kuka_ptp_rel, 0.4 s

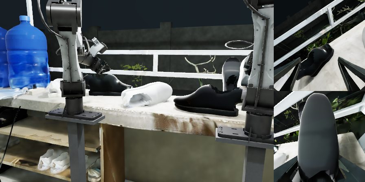R joints -16 76 40 2 -27 9, 382 -329 159, 83 23 -50, 3 -93 -37, 55. L joints 32 58 23 11 44 43, 312 356 182, 93 -24 -28, -34 -84 -43, 98. Camera -623 -182 241, 92 35 -18, 35 -94 0

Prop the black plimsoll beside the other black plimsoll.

R: PTP_REL {A1 -1.93, A2 10.26, A3 -1.13, A4 16.66, A5 6.26, A6 -12.28}
R: GRIP(14.1)
L: PTP_REL {A1 9.97, A2 15.37, A3 19.54, A4 -23.02, A5 -8.96, A6 -1.18}
L: GRIP(97.9)
